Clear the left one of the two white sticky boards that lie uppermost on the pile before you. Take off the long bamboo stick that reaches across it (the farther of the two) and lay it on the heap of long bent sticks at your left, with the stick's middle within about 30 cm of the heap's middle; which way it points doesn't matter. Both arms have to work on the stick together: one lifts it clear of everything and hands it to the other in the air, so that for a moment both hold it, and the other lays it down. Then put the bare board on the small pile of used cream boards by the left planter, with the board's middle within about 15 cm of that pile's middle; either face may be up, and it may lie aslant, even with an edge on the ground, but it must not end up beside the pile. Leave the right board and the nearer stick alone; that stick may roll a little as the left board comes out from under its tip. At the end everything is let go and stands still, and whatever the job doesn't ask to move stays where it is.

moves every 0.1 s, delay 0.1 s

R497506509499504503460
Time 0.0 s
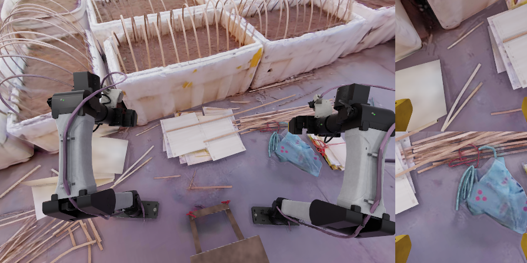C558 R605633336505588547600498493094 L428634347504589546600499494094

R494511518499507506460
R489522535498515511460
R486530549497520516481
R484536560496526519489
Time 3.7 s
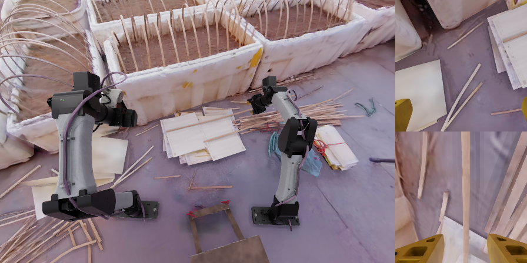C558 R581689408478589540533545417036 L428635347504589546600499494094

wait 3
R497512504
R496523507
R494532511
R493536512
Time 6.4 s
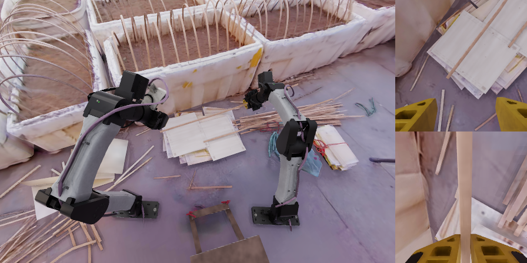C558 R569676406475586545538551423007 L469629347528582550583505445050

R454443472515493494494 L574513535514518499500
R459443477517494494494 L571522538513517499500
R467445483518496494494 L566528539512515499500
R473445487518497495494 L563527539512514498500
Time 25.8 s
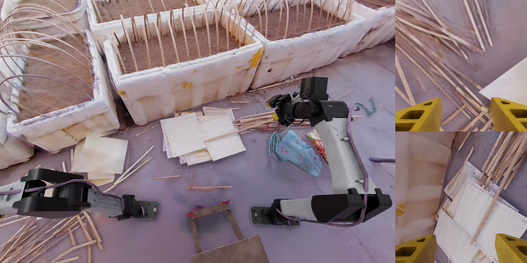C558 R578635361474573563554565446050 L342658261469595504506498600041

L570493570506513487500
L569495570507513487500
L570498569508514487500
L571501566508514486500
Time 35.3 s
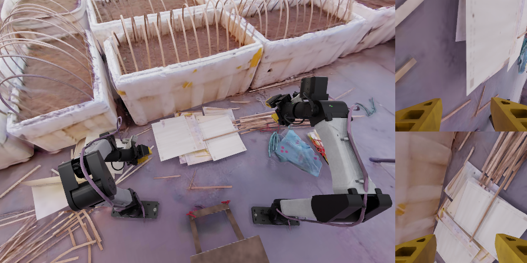C558 R578635361474573563554565446050 L446690334574561528558421520041

L505501493499500497500
L505500493499500497500
L505500493499500497500
L505500493499500497500
L505500493499500497500
L505500493499500497500
L505501492499500497500
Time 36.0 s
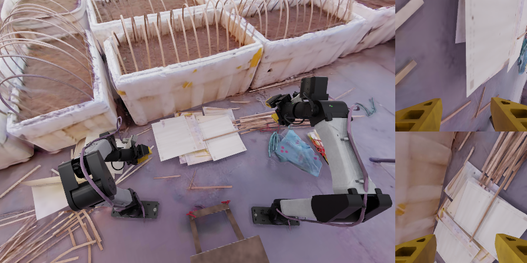C558 R578635361474573563554565446050 L446690335574561528558421520041

L504500493
L503499496
L502498498
L502498498
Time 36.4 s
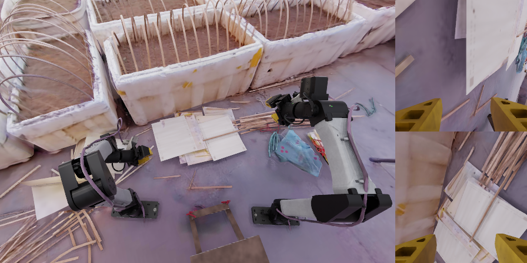C558 R578635361474573563554565446050 L447690333575560527556420521041

L501498498
L501498498
L501498497
L501499498
L501499497
L501498498
L501498497
L501499497
L501499498
L509504500501501498500
L517510503501501496500
L524514505501501495500
L525515509502500494500
L522513513502498494500
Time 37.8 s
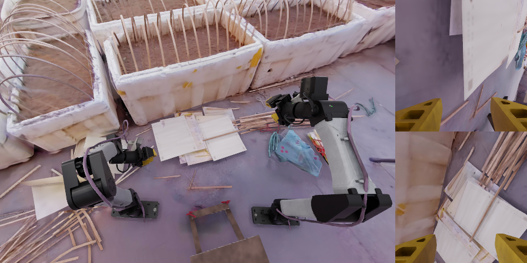C558 R578635361474573563554565446050 L452694333578558525555418519041

L521511515503497494500
L519509516503497495500
L519508515503497495500
L512503514503497497492
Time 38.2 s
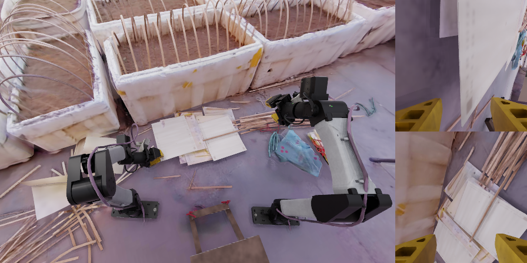C558 R578635361474573563554565446050 L460698335581554525550416519041

L507499511502497498492
L502496509502497499486
L501497505501498499490
L500498503501499499495
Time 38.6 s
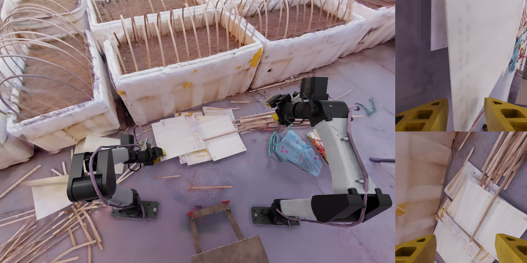C558 R578635361474573563554565446050 L462699337581552527548415519028

L500498502
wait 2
L500495501
L500492501502500498500
L500484501503500496493
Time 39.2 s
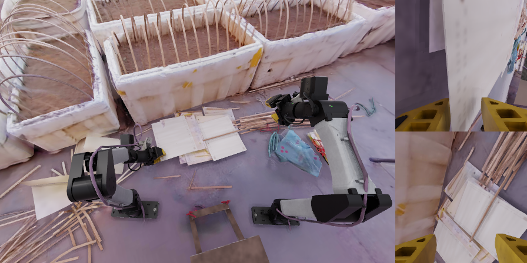C558 R578635361474573563554565446050 L462698338581551528548414519025

L501477501503500493493
L502470501504500491490
L502466503504500490494
L502465504504499490493
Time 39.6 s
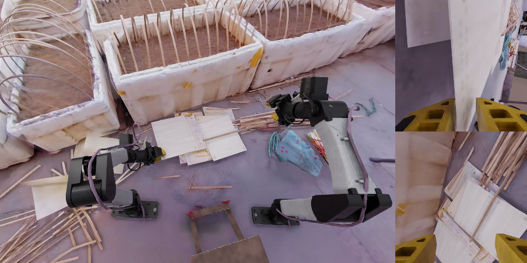C558 R578635361474573563554565446050 L463693337584546528543411516015

L503466505503499491500
L503472504502499492500
L502477504502499493500
L502484504501499495500
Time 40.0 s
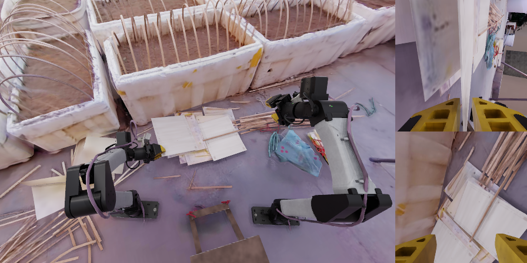C558 R578635361474573563554565446050 L465685338588538530535407513010

L501487504501500497500
L500490504502500498490
L499492505503499499490
L498493504
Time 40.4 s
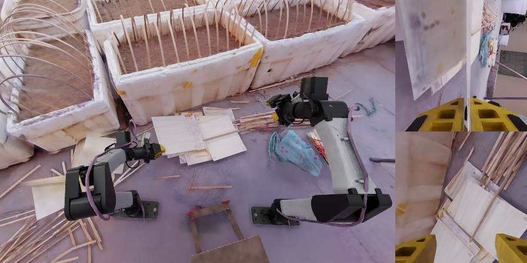C558 R578635361474573563554565446050 L465683338589534530532406514002

L498495504
L498496503
L498497503
L498497503
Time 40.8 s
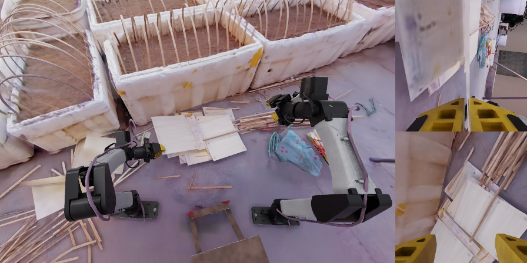C558 R578635361474573563554565446050 L465682338589534530531406514002

L498497503
L498497503
L498497503
L498497503
L499497503
L499497503
L498497503
L498497503
L498497503
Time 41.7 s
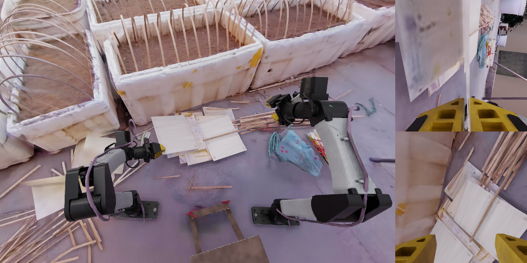C558 R578635361474573563554565446050 L465682338589534530531406514002

L498497503
L498497503
L498497503
L498497503
L498497503
L498497503
L498497503
L498497503
L498497502
L499497502
L499497502
L499497502
L498498502
L499498502
L499488502
L499478502
L496465500500494505498
L494457498498489508498
L494451491492481512498
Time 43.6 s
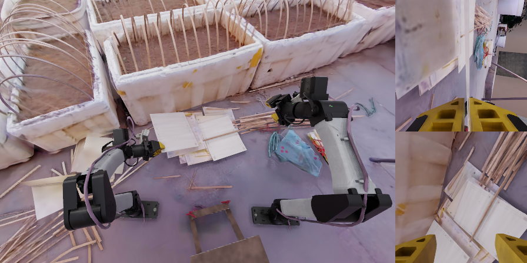C558 R578635361474573563554565446050 L465675338588534533532406512002

L493451487485475514498
L492456482479469514498
L487464480476465513498
L479478480475460513498
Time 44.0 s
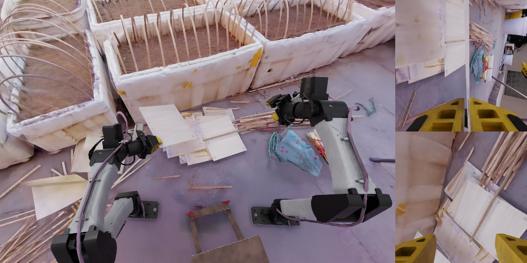C558 R578635361474573563554565446050 L466654333576544547539410521002

L471487481476458513498
L461494486480456513498
L453498491484454514498
L446502496490453515498
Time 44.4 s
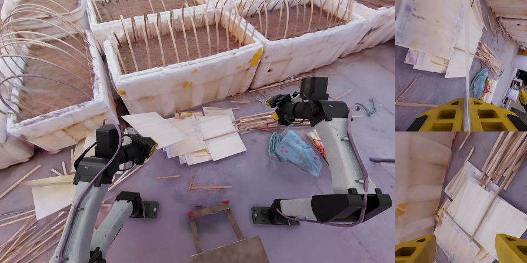C558 R578635361474573563554565446050 L462646326555560558537420548002

L443502499495454516498
L438501504501454517498
L435498507506455518498
L433495510511456518498
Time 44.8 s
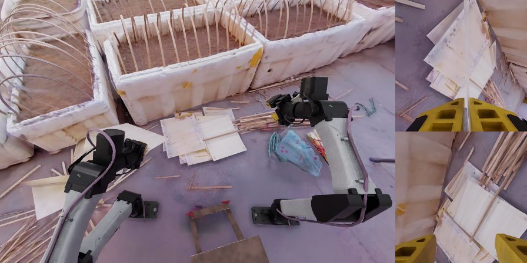C558 R578635361474573563554565446050 L451648324524570567526429565002

L433495511513457518498
L434498511515458519498
L437497512517459519498
L439493512520460518498
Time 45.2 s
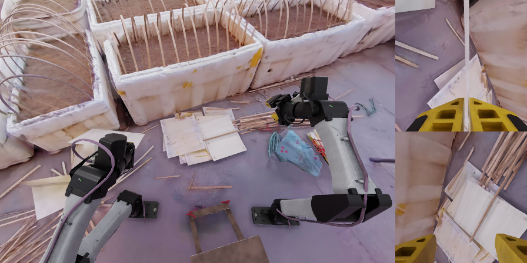C558 R578635361474573563554565446050 L435650326488566574513427567002

L440490511522460518498
L442489508523460517498
L442489505524460517498
L443489502525459516498
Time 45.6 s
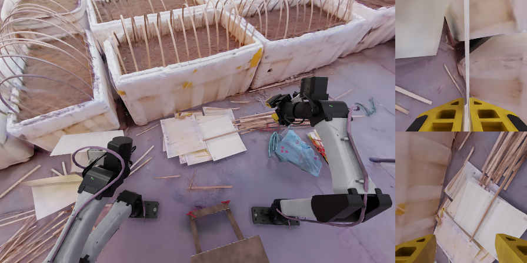C558 R578635361474573563554565446050 L421653329456552573505420560002

L445490499525460515498
L447491497526460514498
L449494495526460513498
L450498495526461511498
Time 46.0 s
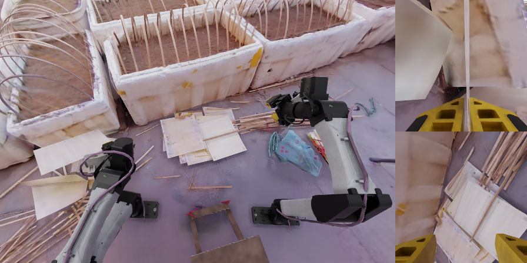C558 R578635361474573563554565446050 L407657331427533560497411545002

L450499495527462510498
L448503500531465509498
L446505505534468508498
L453505510533476507498
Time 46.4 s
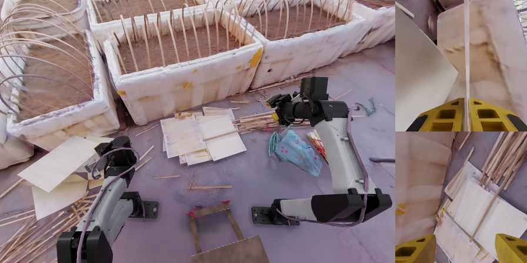C558 R578635361474573563554565446050 L392665332409519537492405530002

L458503512534482506498
L472500508529489506498
L485495505525494506498
L495491504521499505498
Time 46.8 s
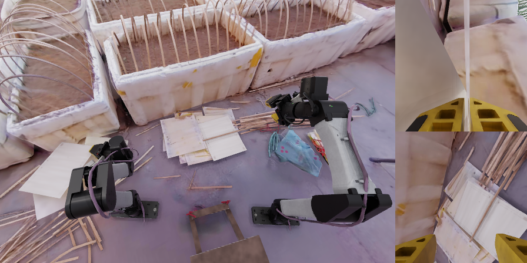C558 R578635361474573563554565446050 L381675334403512521491402515002

L498493503516500504498
L499497503512501503498
L499501504510501503498
L500499504508501502498
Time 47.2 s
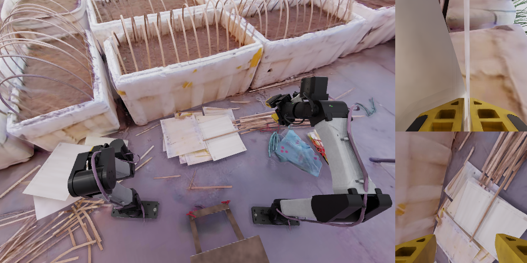C558 R578635361474573563554565446050 L380677333402508520493400505002

L500497504506502502498
L500494503504502501498
L500495503503502501498
L500495503503502501498
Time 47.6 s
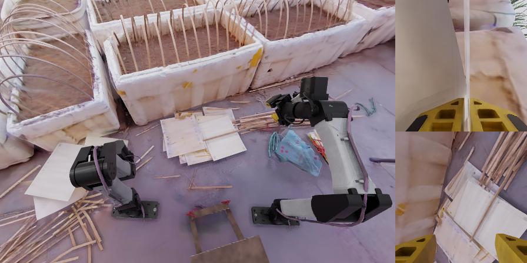C558 R578635361474573563554565446050 L380678334402506520494400501002

L500495503503502501498
L500495503503502501498
L500495504502502501498
L500495503502502501498
L500496503502502501498
L501496503
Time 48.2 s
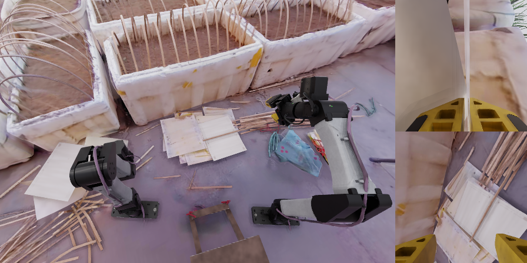C558 R578635361474573563554565446050 L380678334402506520494400501002

L501496504
L501497504
L500497503
L500497503
L500497503
L500497503
L500497503
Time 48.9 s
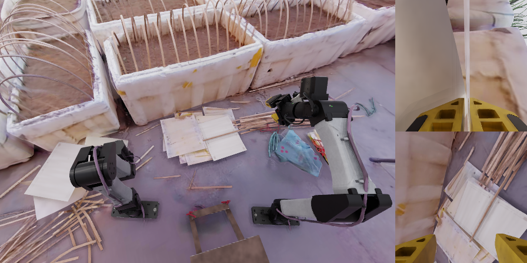C558 R578635361474573563554565446050 L380677333402506520494400500002

L500498503
L501498503
L501499503
L501500503
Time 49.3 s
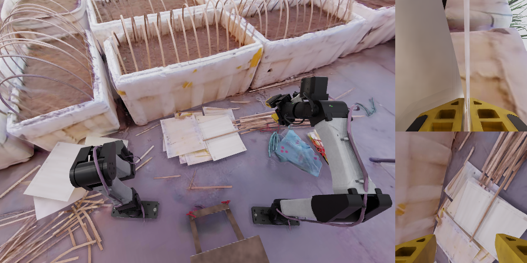C558 R578635361474573563554565446050 L379677333402505520495400499002

L501500503
L501500503
L501500503
L501500503500502500534
L501500503500502500534
L500501500500500500524
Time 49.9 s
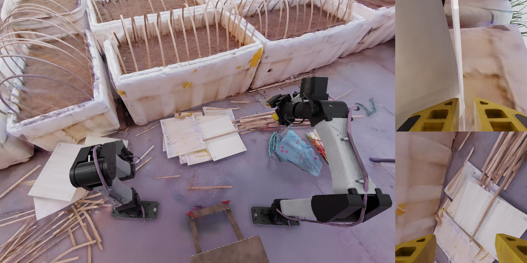C558 R578635361474573563554565446050 L380676335403505523495400498023

L499503495498496500500
L498504492498495500500
L498504491497494500500
L505506489497493500515
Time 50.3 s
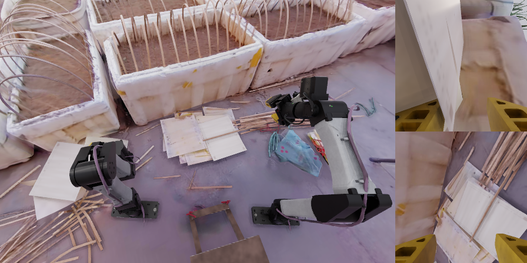C558 R578635361474573563554565446050 L380676337404504527495400497035

L512509486497493499515
L518512484496493499508
L519517480494492498500
L518511478495491499500
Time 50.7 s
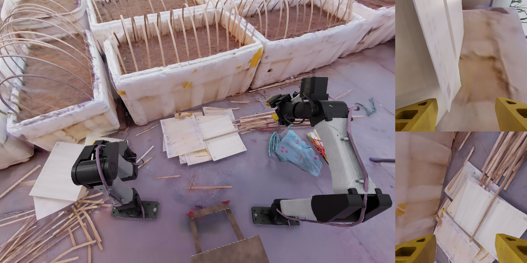C558 R578635361474573563554565446050 L385676338405503532495400496049

L517504478496492500500
L516492481496496500500
L514482484497499500500
L511481486496500500500
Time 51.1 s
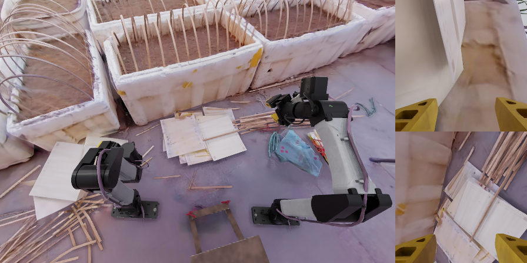C558 R578635361474573563554565446050 L393673338407503537495400495049

L509490488492501501500
L504505489487498501500
L500512489487496501500
L497514490488494501500
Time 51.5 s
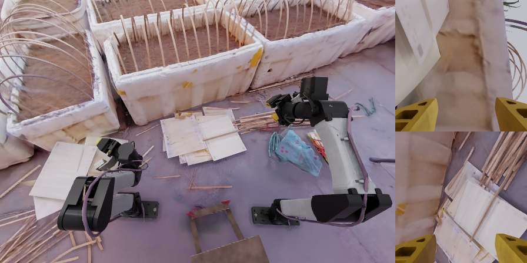C558 R578635361474573563554565446050 L396666338410501543494401491049

L497512490491494501500
L497509489493494501500
L496508489493494501500
L496508489494494501500
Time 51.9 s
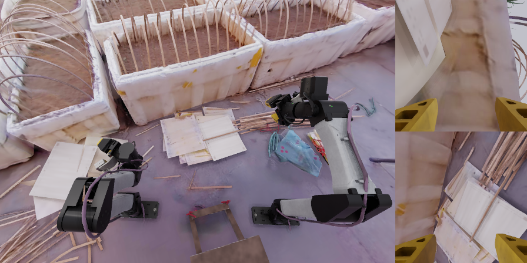C558 R578635361474573563554565446050 L397667338410503544494400495049

L496508489494493501500
L496507488494493501500
L496507488494493501500
L496507488495493501500
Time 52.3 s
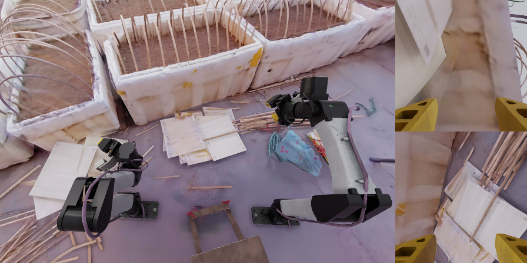C558 R578635361474573563554565446050 L397667338410503544494400496049

L496507488495493501500
L496507488495493501500
L496506488495493500500
L496506488495493500500
L496506489496493500500
L496505490497493500500
L496504490498493500500
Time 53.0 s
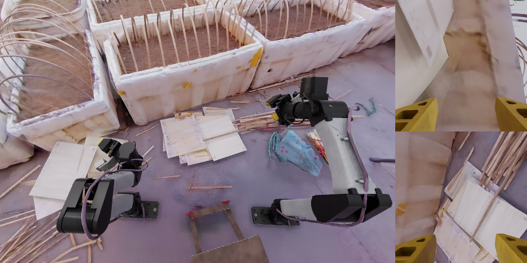C558 R578635361474573563554565446050 L397668338410504544494400498049

L496504490498493500500
L496504490498493500500
L496504490498493500500
L496504490498493500500
L496504490498493500500
L497503491498494501500
L497502492498495501500
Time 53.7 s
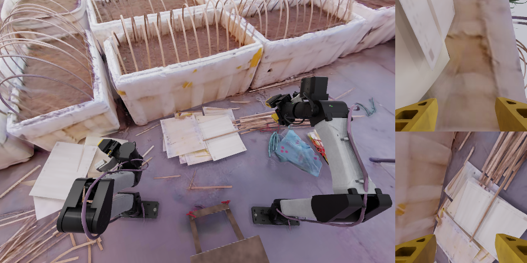C558 R578635361474573563554565446050 L396669337409505542494400499049

L498501495499497500500
L499500496
L499499496
L499499497
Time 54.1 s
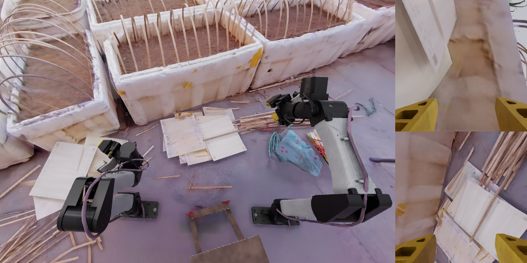C558 R578635361474573563554565446050 L396669336408505540495400500049

L499498497
L499499497
L499499497
L499499497
L499499497
L499499497
L499498497
L499499497
L499499498
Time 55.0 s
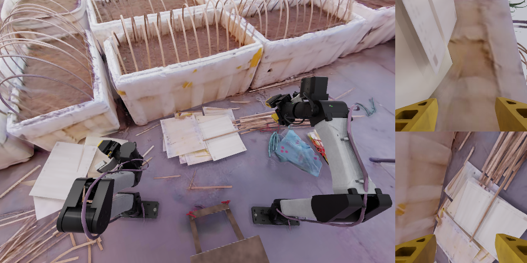C558 R578635361474573563554565446050 L396669336408505540495400500049

L499499498
L499499498
L499499498
L499499498
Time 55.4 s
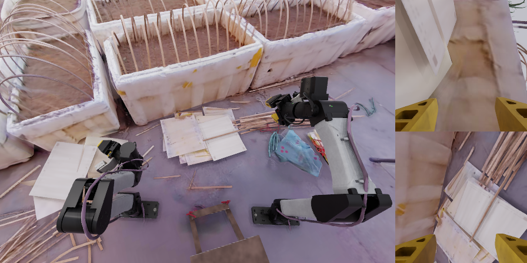C558 R578635361474573563554565446050 L396669336408505539495400500049

done
